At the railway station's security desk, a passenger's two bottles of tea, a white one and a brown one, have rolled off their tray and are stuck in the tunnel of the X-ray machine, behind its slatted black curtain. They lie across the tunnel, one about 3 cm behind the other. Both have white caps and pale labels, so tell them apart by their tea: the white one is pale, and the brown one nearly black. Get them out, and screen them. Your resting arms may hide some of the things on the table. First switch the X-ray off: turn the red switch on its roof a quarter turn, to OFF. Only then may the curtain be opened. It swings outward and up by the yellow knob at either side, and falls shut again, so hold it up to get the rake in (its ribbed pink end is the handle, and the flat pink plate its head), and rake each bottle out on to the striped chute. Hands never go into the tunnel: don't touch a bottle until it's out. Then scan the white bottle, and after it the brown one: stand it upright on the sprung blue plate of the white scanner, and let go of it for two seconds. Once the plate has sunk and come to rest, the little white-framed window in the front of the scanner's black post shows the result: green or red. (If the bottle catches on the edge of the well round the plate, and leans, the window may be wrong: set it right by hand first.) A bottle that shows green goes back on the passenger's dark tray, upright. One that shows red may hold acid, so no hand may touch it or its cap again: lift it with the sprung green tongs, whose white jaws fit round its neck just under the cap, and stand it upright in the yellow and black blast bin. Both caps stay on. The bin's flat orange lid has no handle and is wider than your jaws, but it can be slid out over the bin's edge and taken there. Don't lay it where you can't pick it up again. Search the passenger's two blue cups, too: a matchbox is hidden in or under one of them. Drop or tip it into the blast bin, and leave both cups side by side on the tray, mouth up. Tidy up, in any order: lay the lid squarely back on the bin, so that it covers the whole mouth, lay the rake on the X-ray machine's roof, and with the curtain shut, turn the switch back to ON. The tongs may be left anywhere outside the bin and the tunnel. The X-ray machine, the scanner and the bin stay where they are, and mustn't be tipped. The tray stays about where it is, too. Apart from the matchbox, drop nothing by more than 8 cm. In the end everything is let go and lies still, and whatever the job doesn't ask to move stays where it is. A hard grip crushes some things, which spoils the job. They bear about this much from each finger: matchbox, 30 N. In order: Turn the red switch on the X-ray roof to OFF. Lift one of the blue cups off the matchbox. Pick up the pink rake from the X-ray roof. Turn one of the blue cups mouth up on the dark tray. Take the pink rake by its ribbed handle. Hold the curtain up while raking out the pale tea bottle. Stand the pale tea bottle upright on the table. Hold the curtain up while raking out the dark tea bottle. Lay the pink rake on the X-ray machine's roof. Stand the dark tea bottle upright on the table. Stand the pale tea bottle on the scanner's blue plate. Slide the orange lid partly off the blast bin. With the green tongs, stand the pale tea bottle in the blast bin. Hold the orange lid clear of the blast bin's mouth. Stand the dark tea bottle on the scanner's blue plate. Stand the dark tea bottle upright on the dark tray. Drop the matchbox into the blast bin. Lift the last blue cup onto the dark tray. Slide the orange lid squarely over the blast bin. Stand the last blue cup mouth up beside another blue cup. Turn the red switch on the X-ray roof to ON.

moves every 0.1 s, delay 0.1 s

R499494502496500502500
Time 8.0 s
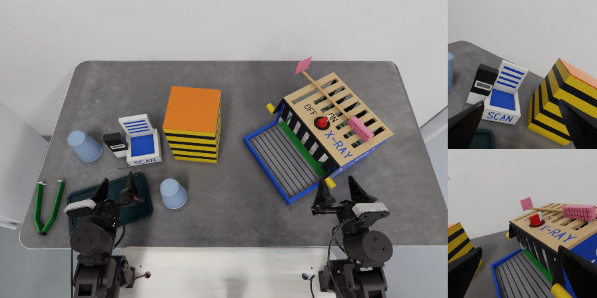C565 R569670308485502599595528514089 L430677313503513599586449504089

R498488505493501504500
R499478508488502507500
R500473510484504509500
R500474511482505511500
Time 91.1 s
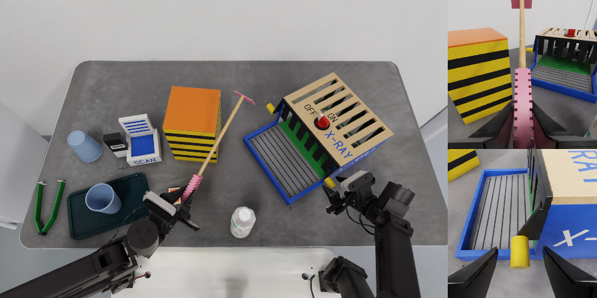C565 R579700312458561567585500553053 L480680305554525581584494446018

R500502503501500500460
R500501501501500499470
R500501501501500500489
R500501501500500500490
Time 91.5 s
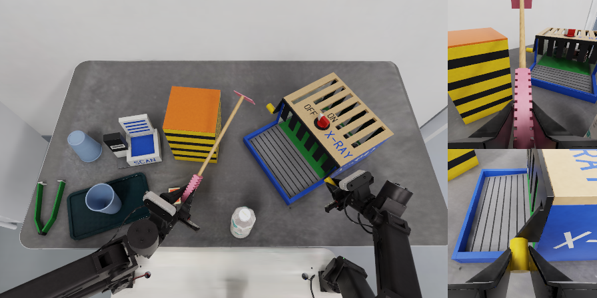C565 R579701313458561568585500553020 L480680305554525581584494446018

R500500501500500500490
R500500501500500500490
R492496496
R484490491
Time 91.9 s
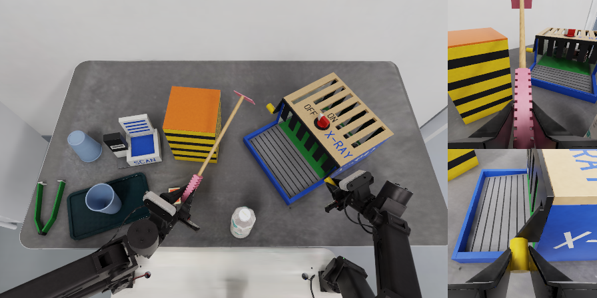C565 R579701313458560568585500553020 L480680305554525581584494446018

R480481488
R478474487
R483467490
R489463493
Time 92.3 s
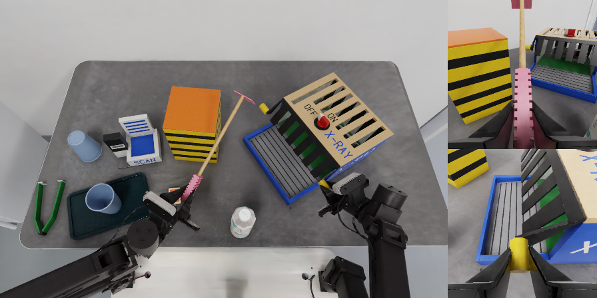C565 R572695309458561567585499553020 L480680305554525581584494446018

R497462498
R504461502
R510465506 L499505498497504502490
R514470508 L499510497495508505490
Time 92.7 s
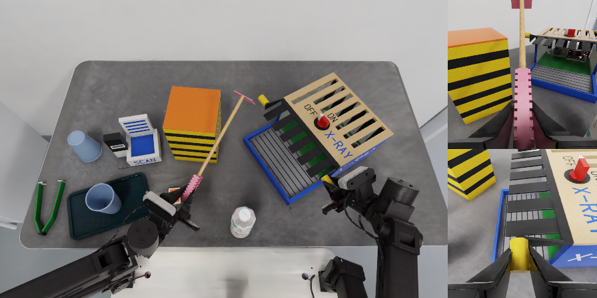C565 R570680308457561567585502553020 L479680305554526580584494446018

R511483506 L499516495492513509490
R506493504 L501518494491516511490
R503497502 L501519492490518511490
R503497502 L501520491490518511490
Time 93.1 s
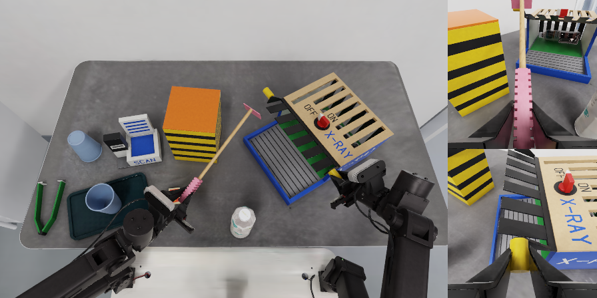C565 R573674309457561567585502553020 L478686304561539569577495436018

R503498502 L502513493494513507490
R502498502 L502510494495511506490
R502498502 L501508495496510506490
R502498501 L501508495496510506490
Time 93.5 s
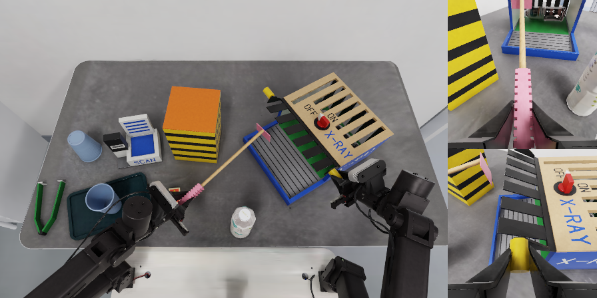C565 R573674309457561567585501553020 L478691302565551556567495426018

R502499501 L501507495496509504490
L501506496496508504490
L501506496497508504490
L501507495496509504490
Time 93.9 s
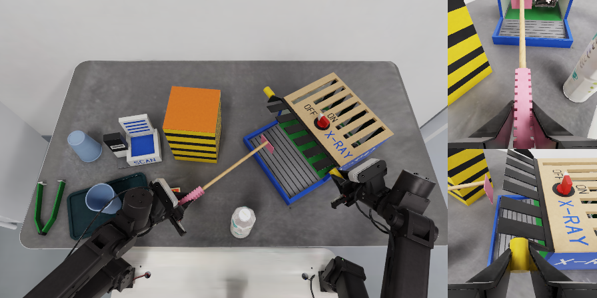C565 R573674309458561567585500553020 L477694301566558548561495421018

L502506495496509503490
L502503496498506502490
L502500497499504500490
L502498498
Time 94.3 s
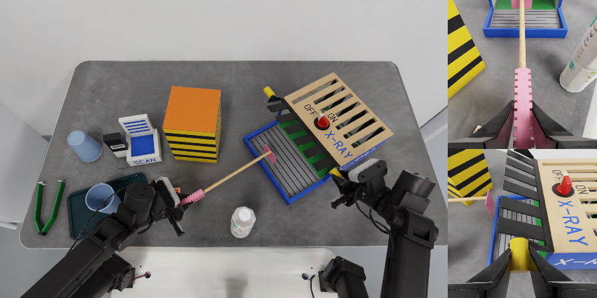C565 R573674309458560568585500553020 L477697300567563540555494417018

L502498498
L502498497
L502499497
L502499498
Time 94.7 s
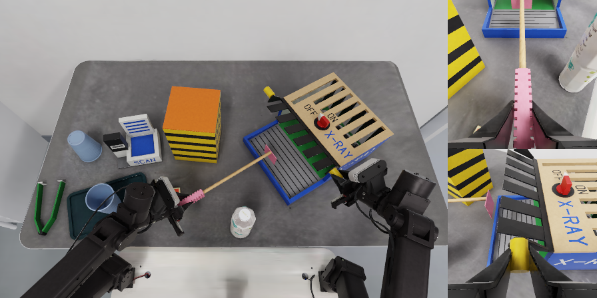C565 R573674309458560568585500553020 L477697300567563539555494416018

L501499499
hold
hold
hold
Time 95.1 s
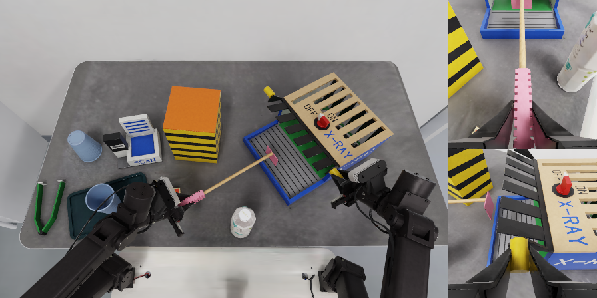C565 R573674309458560568585500553020 L477697300568563538554494416018

hold
L507498504
L514497508
L524495515500499501490
L529493520
